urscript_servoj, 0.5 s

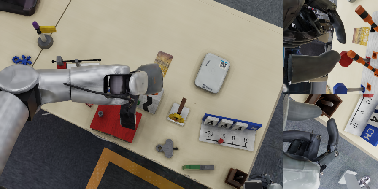R joints 5 -35 29 -101 9 -17 12, 343 -248 109, 9 76 -65, 98 4 18, 12, tips -37 153 33, -10 162 82, -19 121 31, -40 123 35, -59 115 34. L joints -63 20 -79 -80 -52 -54 -1, 443 163 122, 21 59 -78, -57 72 40, 19, tips 45 -121 84, 40 -147 118, 16 -111 61, -1 -116 67, -23 -112 66. Camera 140 -5 1228, 25 13 -96, 47 -88 0
servoj([0.0804, -0.6114, 0.5071, -1.7624, 0.1655, -0.2938, 0.2105]) # right
rq_move(206) # right
set_thumb([-0.037, 0.153, 0.033]) # right
set_index([-0.010, 0.162, 0.082]) # right
set_middle([-0.019, 0.121, 0.031]) # right
set_ring([-0.040, 0.123, 0.035]) # right
set_little([-0.059, 0.115, 0.034]) # right
servoj([-1.1056, 0.3490, -1.3865, -1.4034, -0.9071, -0.9344, -0.0131]) # left
rq_move(201) # left
set_thumb([0.045, -0.121, 0.084]) # left
set_index([0.040, -0.147, 0.118]) # left
set_middle([0.016, -0.111, 0.061]) # left
set_ring([-0.001, -0.116, 0.067]) # left
set_little([-0.023, -0.112, 0.066]) # left

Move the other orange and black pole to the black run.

rq_move(192) # right
set_index([-0.010, 0.161, 0.082]) # right
servoj([-1.0894, 0.3313, -1.3701, -1.4031, -1.0137, -0.9638, -0.0671]) # left
rq_move(186) # left
set_thumb([0.045, -0.121, 0.083]) # left
